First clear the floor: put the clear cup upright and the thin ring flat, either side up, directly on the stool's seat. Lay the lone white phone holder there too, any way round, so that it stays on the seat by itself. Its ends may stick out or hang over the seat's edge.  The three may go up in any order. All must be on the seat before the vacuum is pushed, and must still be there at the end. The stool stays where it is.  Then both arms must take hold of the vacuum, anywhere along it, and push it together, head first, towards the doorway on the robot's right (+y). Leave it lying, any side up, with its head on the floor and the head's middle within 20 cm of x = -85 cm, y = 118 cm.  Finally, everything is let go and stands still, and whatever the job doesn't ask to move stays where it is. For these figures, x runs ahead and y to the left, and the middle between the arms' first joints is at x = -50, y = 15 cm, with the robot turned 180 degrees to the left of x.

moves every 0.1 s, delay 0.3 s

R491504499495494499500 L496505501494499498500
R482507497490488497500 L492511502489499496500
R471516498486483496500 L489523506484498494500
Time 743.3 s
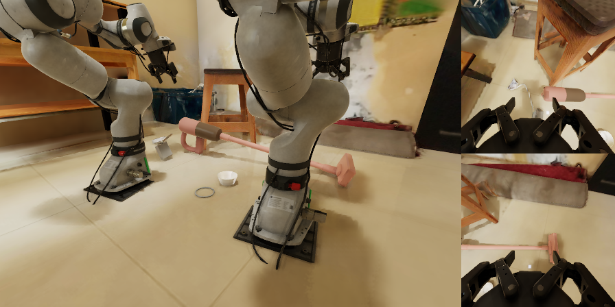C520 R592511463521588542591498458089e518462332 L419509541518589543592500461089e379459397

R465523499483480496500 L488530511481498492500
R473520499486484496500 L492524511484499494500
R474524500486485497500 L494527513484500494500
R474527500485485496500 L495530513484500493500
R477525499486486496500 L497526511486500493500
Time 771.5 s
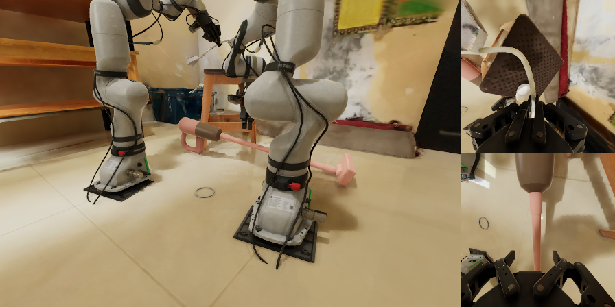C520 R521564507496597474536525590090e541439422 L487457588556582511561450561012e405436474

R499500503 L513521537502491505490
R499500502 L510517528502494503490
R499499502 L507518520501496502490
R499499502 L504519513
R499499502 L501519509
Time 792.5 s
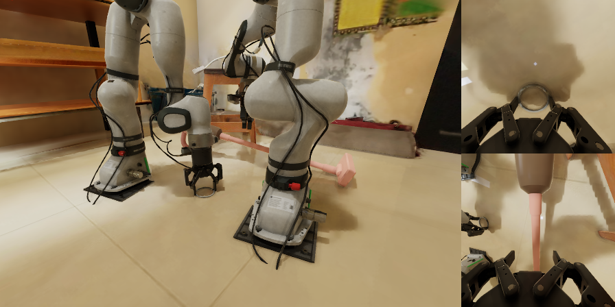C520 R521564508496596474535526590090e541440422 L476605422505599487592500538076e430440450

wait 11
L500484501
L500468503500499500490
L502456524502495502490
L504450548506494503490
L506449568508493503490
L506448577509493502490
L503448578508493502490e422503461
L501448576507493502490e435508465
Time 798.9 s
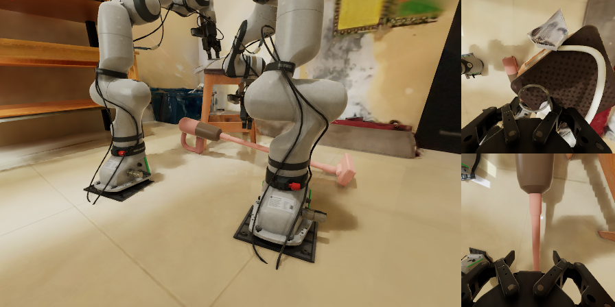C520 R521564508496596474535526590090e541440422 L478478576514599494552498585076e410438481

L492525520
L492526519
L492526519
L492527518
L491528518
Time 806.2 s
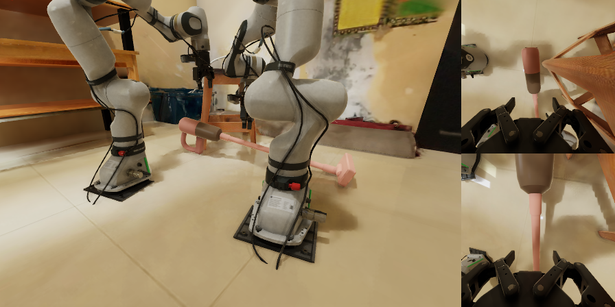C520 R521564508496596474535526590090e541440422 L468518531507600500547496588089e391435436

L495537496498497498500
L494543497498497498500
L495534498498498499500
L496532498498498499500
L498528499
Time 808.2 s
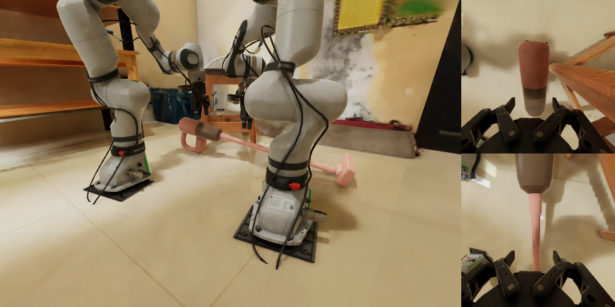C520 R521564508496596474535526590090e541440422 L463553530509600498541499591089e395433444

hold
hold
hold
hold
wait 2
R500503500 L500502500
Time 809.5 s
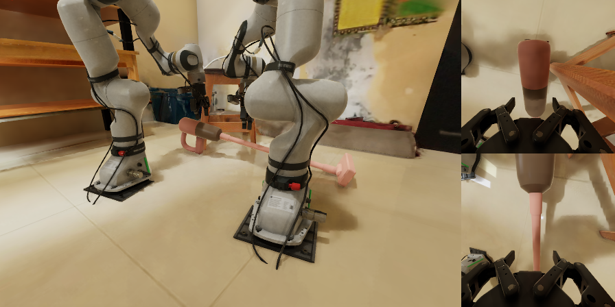C520 R521565507496596473535526590089e541440423 L463554530510599497541498591089e395433444

R499513499 L504513499
R500513499 L504513499
R500511500 L504511499
R500511500 L505511499
R500511500 L505511499
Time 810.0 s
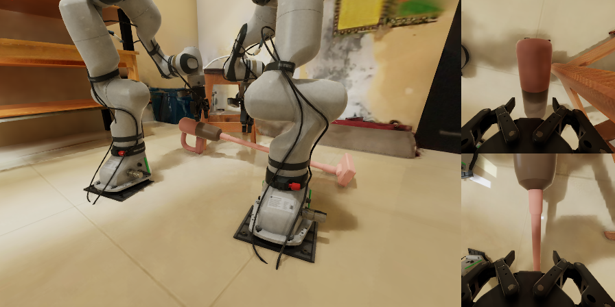C520 R520569506496596473535527590090e541440424 L463558530510599498541498591089e396433446

R500512500 L505511498
R500512499 L505512498
R500513499 L505512498
R500513499 L505513498
R500513499 L505513498
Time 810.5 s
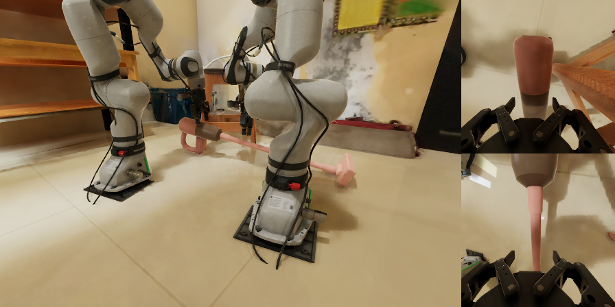C520 R520572505496596473535527590090e541441425 L463561530510599498541498591089e397433448

R500513499 L506513498
R500511499 L506511498
R500511499 L506511498
R500511500 L506511498
R500512500 L506512498
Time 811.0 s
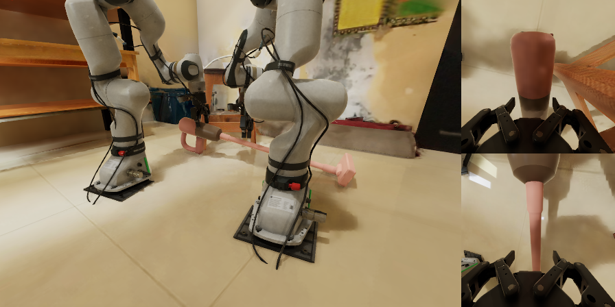C520 R520576504495596473535527590089e542442426 L463565529510599498541498591089e399433450

R500513499 L506512498
R500514499 L506513497
R501512499 L506511497
R501509500 L505508497
R501506501 L505505497
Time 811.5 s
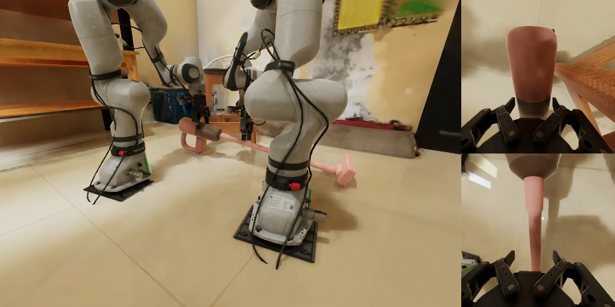C520 R520579504495596473535527589089e542442427 L463568530510599498541498591089e400433453

R501504502 L505503498
R501503502 L505502498
R501502501 L505502498
R501502501 L505502497
R502502501 L505502497
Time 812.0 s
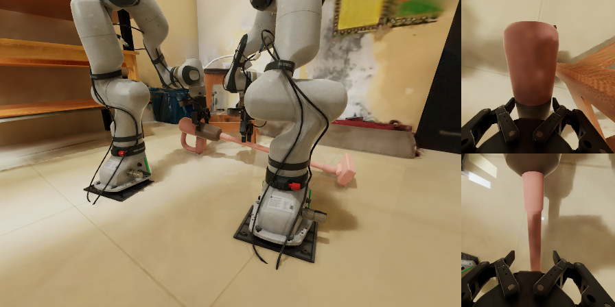C520 R520581503495596473535527590089e542443428 L463570530510599498541498591089e401433455

R502502501 L505502498
R502502501 L505502498
R502502501 L504501498
R502502501 L504501498
R501502501 L504501498
L504501498
L504501498
L504501499
L504501499
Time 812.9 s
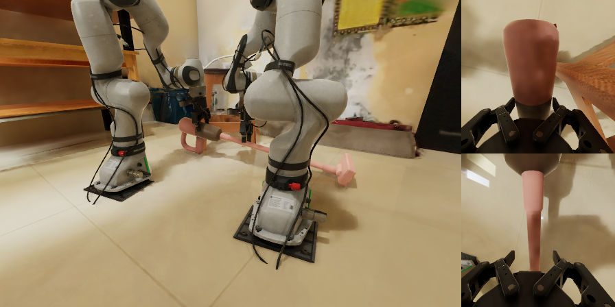C520 R520581504496596474535526590089e542443428 L464570529510599498541498591089e401433455

L503500500
L503500500
L502499501
L502499501
L502499501
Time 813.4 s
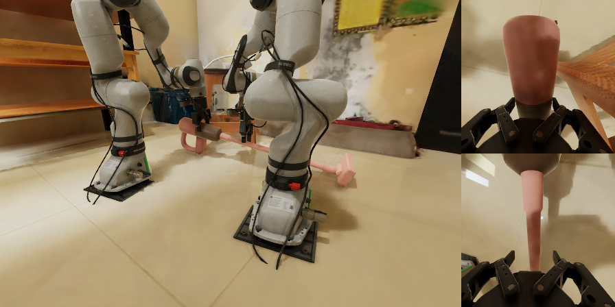C520 R520581504496596474535526590089e542443428 L464570529510599497541498591089e402433455

L502499501
L502499501
L502499501
L502499501
R500500500500499500460 L502500500500499500460
R500500500500499500460 L502500500500499500460
R500500500500500500460 L501500500500499500460
R500500500500500500460 L501500500499499500460
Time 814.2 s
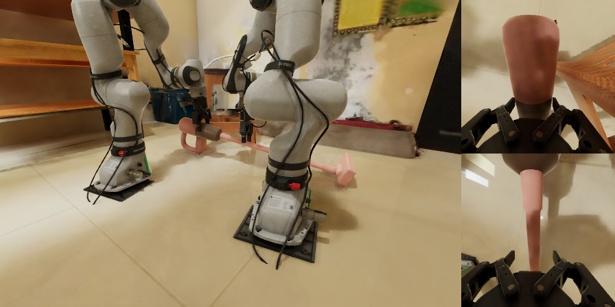C520 R520581504496596474535526590088e542443428 L464570529510599497541498591088e402433455

R500500500500500500460 L501500500499499500460
R500500500500500500460 L501500500499499500460
R500500500500500500460
R500500500500500500463
R500500499500500500466
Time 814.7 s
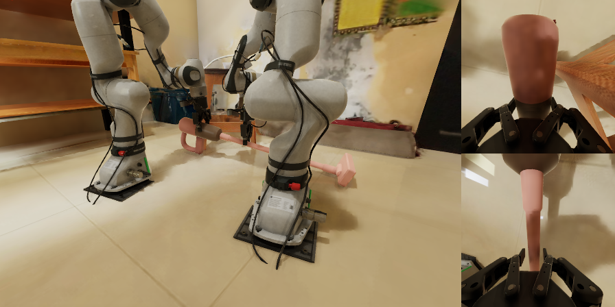C520 R520581504497596474535526590042e542443428 L465570529510599497541498591082e402433455

R500500499500500500466
R500500499500500500466
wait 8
R505496496 L506495497
R510491494 L511490494
R519490489 L520488489
R527489484 L527487484
R532489481 L533487481
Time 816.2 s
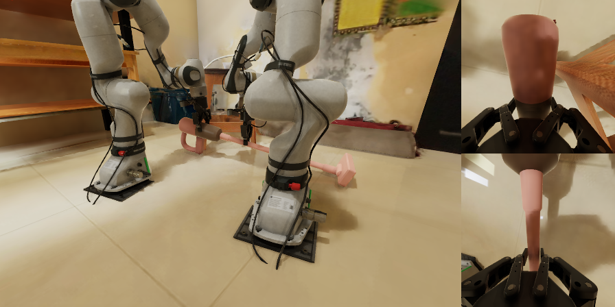C520 R520581504497597474535525590034e542443428 L465570529510599497542498591082e402433455

R535490480 L535489480
R535491480 L536490480
R535492481 L535491481
R534492481 L534492482
R534492482 L534492483
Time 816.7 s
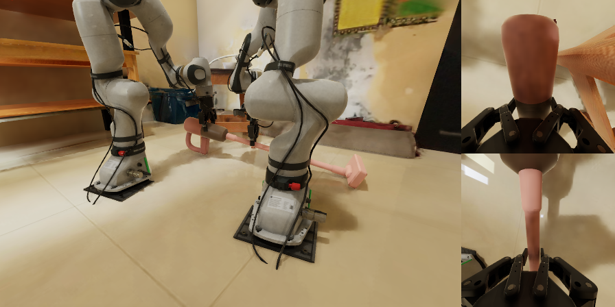C520 R530581499498596473535526590034e543441424 L474569524510599496541499591082e403433456

R534492482 L534493483
R534492483 L534493483
R534492483 L534493484
R534492484 L534493485
R534492484 L534493486503500501490
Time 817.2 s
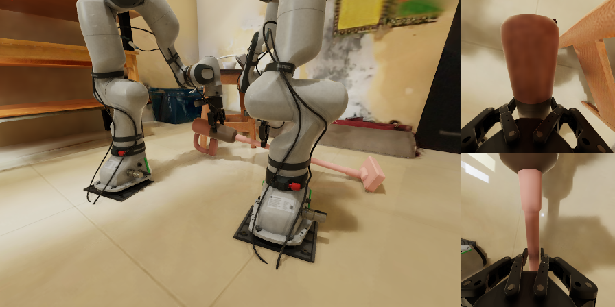C520 R542580492497596473535527590034e545438419 L486569517510599495541500591082e407433457

R534492485 L534494486503500501490
R534492485 L535494486503500501490
R534492485 L535494487503500501490
R534492485 L535495487503500501490
R534492485 L535495487503500501490
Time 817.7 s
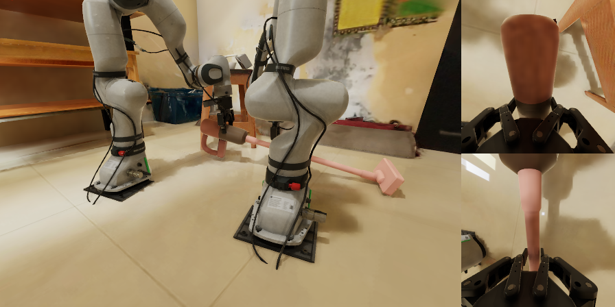C520 R554580485497596472535527590034e546437415 L498568510511599494540501592082e411434460

R534492485 L535495487503500501490
R534492485 L535494487503500501490
R534491485 L535494488503500501490
R534491485 L535494488503500501490
R534491485 L535494488503500501490
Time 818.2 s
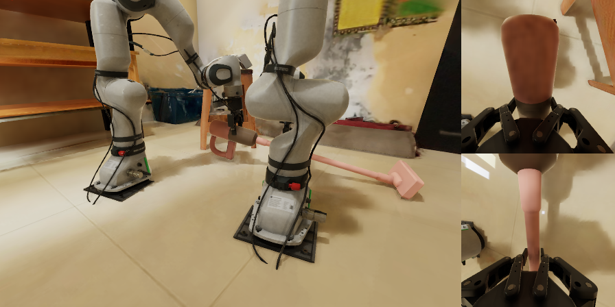C520 R566581479497596472535527590034e548436411 L511568504510599494540501592082e416436464

R534491484 L535493488503501501490
R534490484 L535493488503501500490
R534490484 L535493488503501500490
R534490485 L536493488503501501490
R534490485 L536493489503501501490
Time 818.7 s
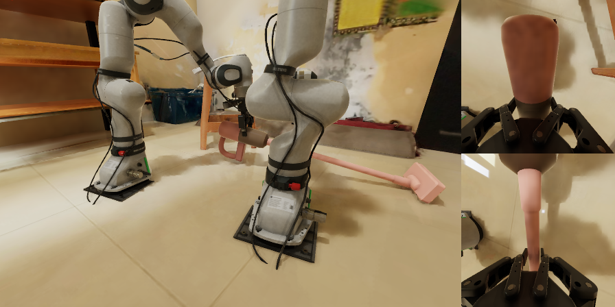C520 R579581473497596473536527590034e550435409 L523569498510599494540501592082e422438469

R534490485 L536494489503501501490
R534491485 L536494489503501501490
R534491485 L536494489503501501490
R535491486 L536494490503501500490
R535491486 L537495491503501500490
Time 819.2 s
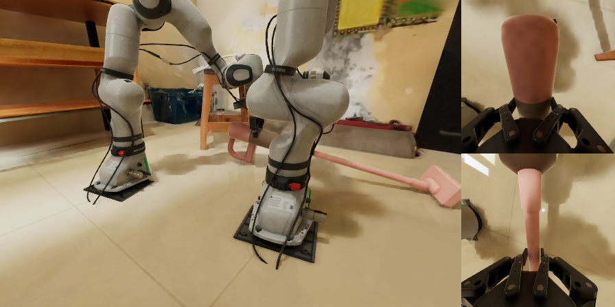C520 R591581467496596473536527589034e552435407 L535568492510599494541501591082e428442472

R535491487502500500490 L537495491504501500490
R536491488 L537495492504501501490
R536491488 L538496492504501501490
R537492489 L538496493503500500490
R537492490 L539497494503500500490e526517495
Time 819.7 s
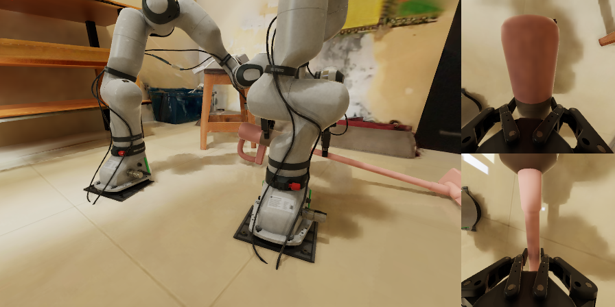C520 R602581460496596473537526589034e554435406 L547568485510599494542501591082e436446475

R538493491 L539498495503500500490e527518493
R536494492501499501490 L537499495504500500490
R528494494 L529499497
R524495496 L525501498
R521495498 L522501501
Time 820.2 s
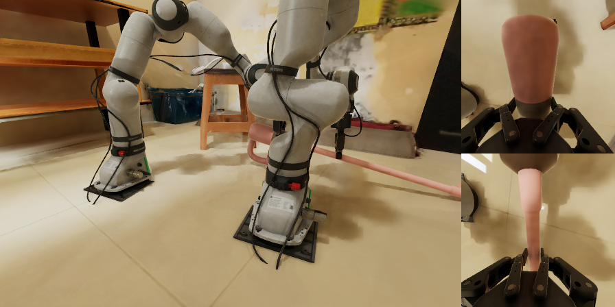C520 R614581454497597474538525589034e557436405 L559568480510599495543501590082e444452475

R519495499 L520501502
R518495500 L519501503503500500490
R514495501 L515499504503500500490e511507491
R512495502 L514499505504500500490e510506489
R500500500500500500490 L500500500500500500490
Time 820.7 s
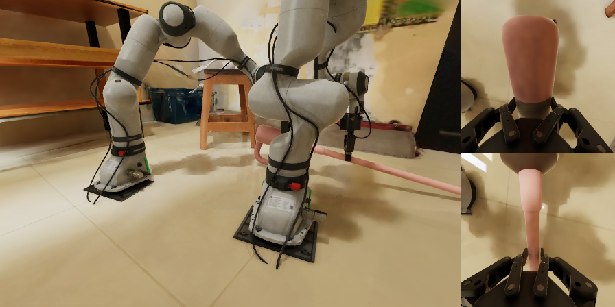C520 R621582450496596474538526589034e560437407 L566570477509599494543502590082e450456474

hold
hold
hold
hold
hold
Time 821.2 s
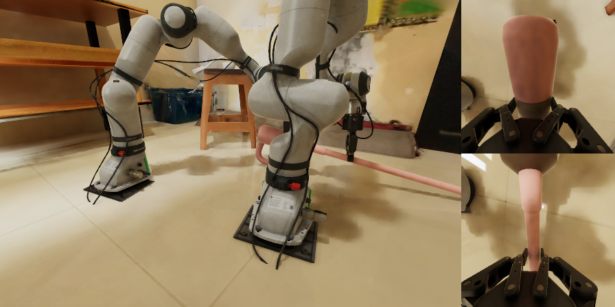C520 R623582450497596474538525589034e561437407 L568570476509599494543502590082e451457472

hold
hold
hold
hold
hold
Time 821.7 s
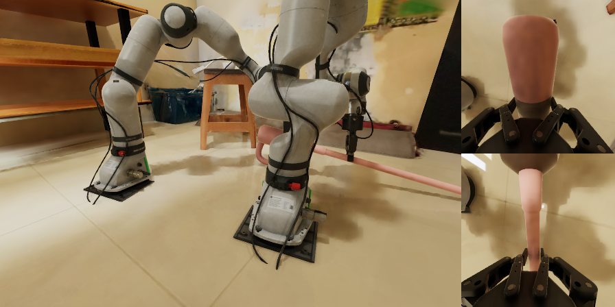C520 R623582450497596474538525589034e561437407 L568570476509599493543502590081e451457472

hold
hold
hold
hold
hold
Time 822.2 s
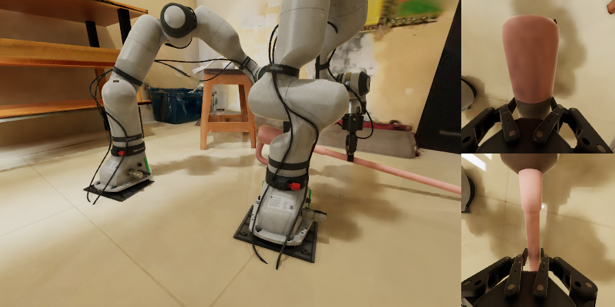C520 R623582450497596474538525589034e561437407 L568570476510599493543502590081e451457472

hold
R498500500500500500540 L498500500501500501514
R498500500500500500540 L498500501501500501508
R498500500500500500540 L498500501501500501508
R502498500500500500540
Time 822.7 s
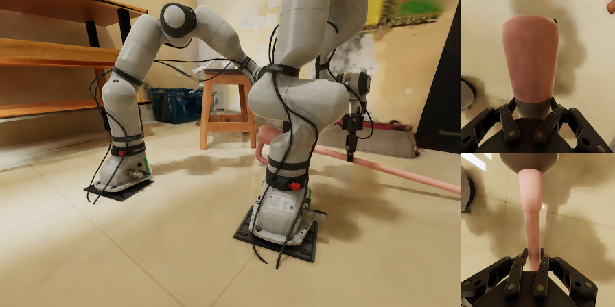C520 R623582450497596474538525589034e561437407 L568570476510599493543502590081e451457472

R506497500501500500537 L501497504
R507496500501500500527 L501496504
R507496500501500500518 L501496504
R507496500501500500509 L501496504
R507496500 L501496504
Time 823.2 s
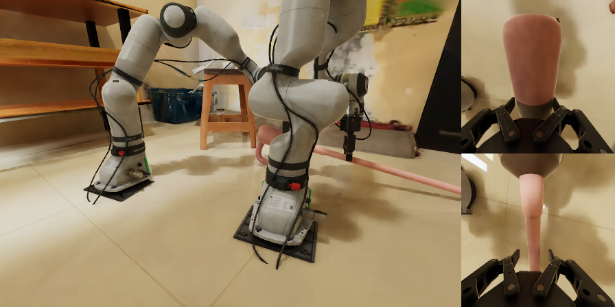C520 R621583450496596473538526589075e560437407 L567571475509599493543502590089e451457472

R507496500 L501496504
R506496501 L501496504
R505497501 L501497504
R503498501 L501498504
R502499501 L501499504
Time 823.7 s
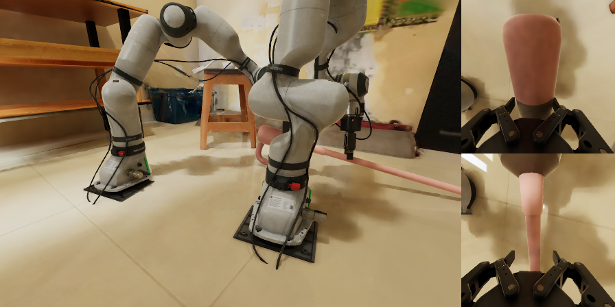C520 R621582450496596473538526589089e561437407 L567571475509599493543502590089e451457472

R502499501 L500500504
R504489503 L501486504
R506478505 L502471503
R507466507 L502455503500500500500
R507458508499499500500 L503443503
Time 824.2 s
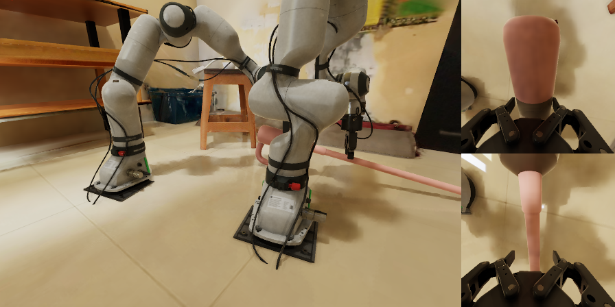C520 R622582450497596474539526589089e560437406 L567570475510599493543502590089e450456471

R506456508 L503441501499500499500
R505457509 L503444499497500498500
R501471507 L502463497497500499500
R499484505 L501482497496500500500e497497497
R496495503 L502496498496501500500
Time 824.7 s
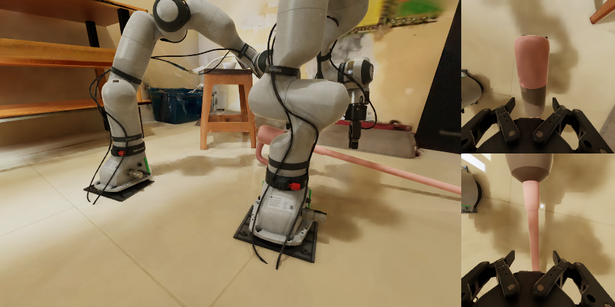C520 R626570452498597474540525588089e557435403 L568553477511599496543499590089e446452469

R496500503 L503503498497501501500
R496501503 L503504499
R496501503 L503503498
R496501503 L504503498
R496501503 L504503498
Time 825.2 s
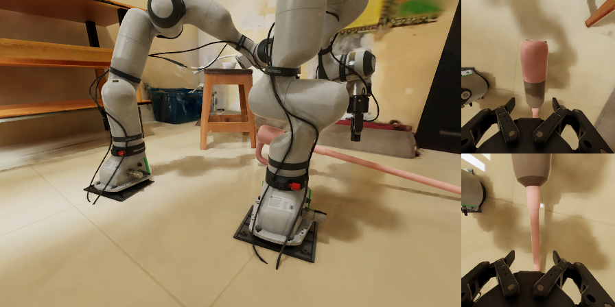C520 R627565453498597474540524588089e555434400 L568546477512599495543500591089e443449468

R497500503 L504503499
R499500503 L504503499
R501501502 L504503499
R501501502 L504503499
R502501501 L505502499
